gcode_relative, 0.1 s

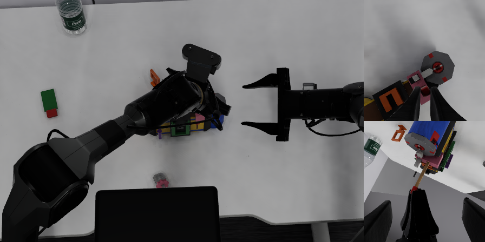R 326 -148 160, 27 85 -46, -90 5 -44, 68. L 353 -50 151, 44 -23 -87, -46 -89 0, 9. Camera -193 17 1144, 45 -2 -89, -5 -100 0

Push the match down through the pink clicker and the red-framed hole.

T1 G91 G1 X0.0 Y0.0 Z0.0 A0.0 B0.0 C0.0 S69.5
T2 G91 G1 X0.0 Y0.0 Z0.0 A0.0 B0.0 C0.0 S0.0
